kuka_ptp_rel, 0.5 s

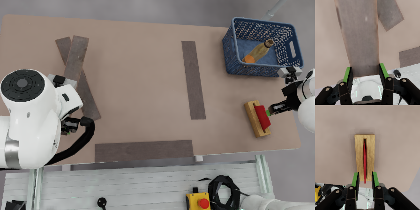R joints -2 -30 2 -152 2 123 -9, 373 -408 117, 0 0 -100, 20 -98 0, 29. L joints 2 -40 -12 -161 -7 121 9, 316 356 104, 0 0 -100, -16 -99 0, 56. Camera 146 208 857, 31 -21 -93, -5 -98 20

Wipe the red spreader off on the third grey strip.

R: PTP_REL {A1 0.25, A2 3.34, A3 -0.02, A4 -3.15, A5 0.00, A6 6.49, A7 0.14}
R: GRIP(26.8)
L: GRIP(16.7)
